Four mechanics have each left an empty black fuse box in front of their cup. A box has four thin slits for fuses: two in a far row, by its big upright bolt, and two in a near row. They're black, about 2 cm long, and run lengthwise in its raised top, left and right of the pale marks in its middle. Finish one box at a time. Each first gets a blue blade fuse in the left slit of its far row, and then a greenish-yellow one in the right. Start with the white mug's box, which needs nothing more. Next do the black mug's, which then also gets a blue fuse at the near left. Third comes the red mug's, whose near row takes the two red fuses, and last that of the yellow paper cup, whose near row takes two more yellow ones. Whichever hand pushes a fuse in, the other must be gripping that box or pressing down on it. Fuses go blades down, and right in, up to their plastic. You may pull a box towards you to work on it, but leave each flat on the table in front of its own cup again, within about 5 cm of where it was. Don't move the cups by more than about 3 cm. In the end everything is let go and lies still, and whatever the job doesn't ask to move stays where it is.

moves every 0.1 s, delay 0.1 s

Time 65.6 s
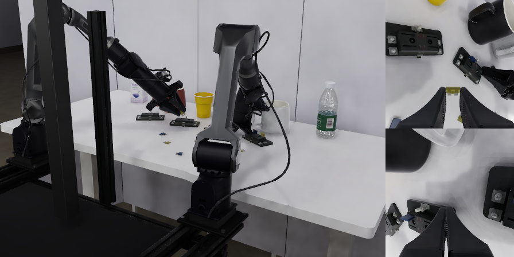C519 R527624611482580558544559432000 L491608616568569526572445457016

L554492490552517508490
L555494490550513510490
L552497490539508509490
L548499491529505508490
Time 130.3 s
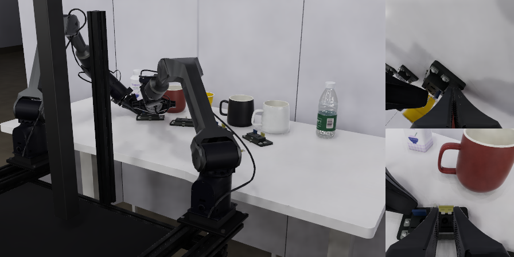C519 R463617654498547588600501502016 L449622659572567484466555576000

R502516498 L488530493497501508500
R503516498499501498490 L489528494498501507500
R502515499 L489527494498500507500
R503515499 L489527494498501507500
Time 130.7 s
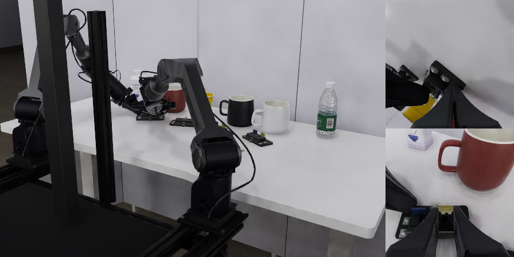C519 R463618654498547588600500502016 L449622659572567484466555576000

R503516499 L490527494498501507500
R503515498 L490527494498500507500
R503516498 L490527494498500507500
R503515498 L489527494498501507500
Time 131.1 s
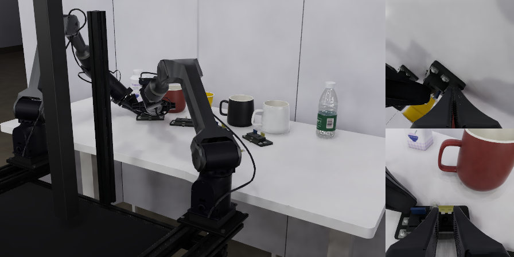C519 R463619654498547588600500502016 L449622659572567484466555576000

R503515498 L489527494498501507500
R503515498 L496510498500500503500
R503515498 L502493502501499499500
R503515498 L501496502
R503515498
R503515498
R502515498
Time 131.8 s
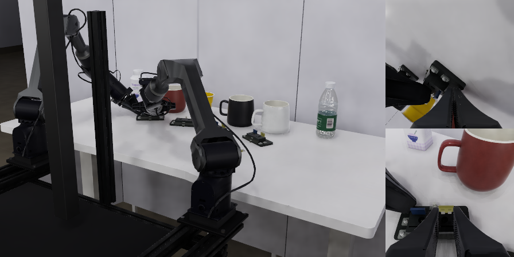C519 R464619654499547588600500502016 L449622659573567484466555576000

R502514498
R501510498
R500510498
R500510498
R500510498
R500510497
R500510497
R500509498
R500509498
R500509498
R500509498
R500509497498499500514 L497510497499501502500
R500509498499499500507 L493520495498501505500
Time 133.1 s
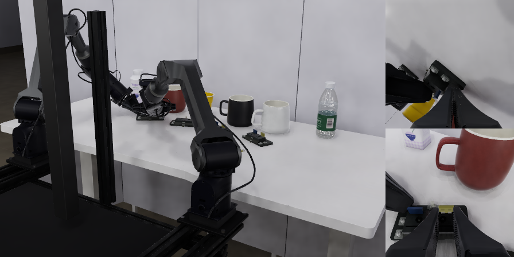C519 R464620654500547588600499501017 L449622659573567485465555576000

R500508497 L491525494498501506500
R498507496 L489530494498501507500
R499499494 L489529494498502507500
R499491492 L490527494498501507500
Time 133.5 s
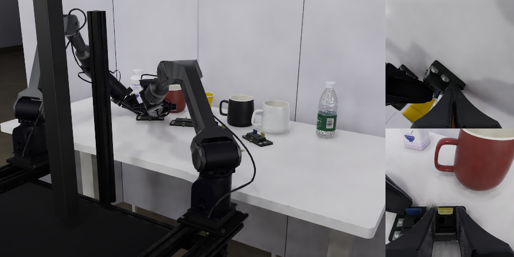C519 R464620655499546589600499501023 L449622659572567485465555576000

R499482490 L496511498500501503500
R498473490 L502494502502500498500
R500472487498498500500 L501496502
R503471485499498500500 L501499501
